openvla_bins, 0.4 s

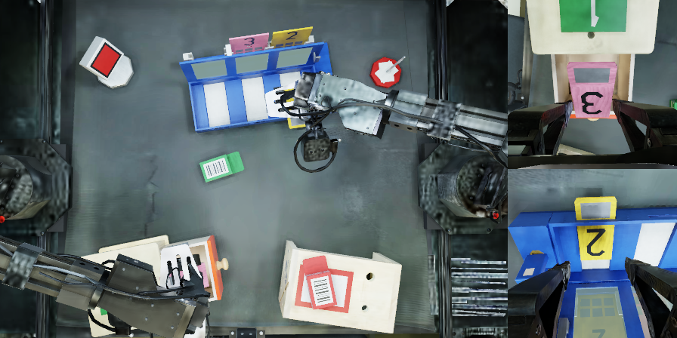R 91 -143 787, -4 -12 99, -99 14 -3, 56. L -111 200 702, -13 7 99, -19 -98 5, 44. Camera 853, 2 -5 -100

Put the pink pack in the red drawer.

128 127 128 128 128 128 231 128 128 135 128 128 128 130
